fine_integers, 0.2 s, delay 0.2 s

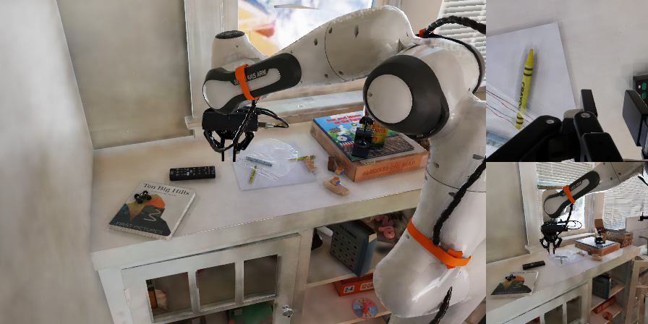R 599 31 88, 5 0 -100, 63 78 3, 27. Camera -165 555 714, 66 -49 -57, -60 -80 0
59934,3069,8758,10335,29115,229,2662

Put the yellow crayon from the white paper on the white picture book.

58006,-1272,9008,12292,28620,123,2135
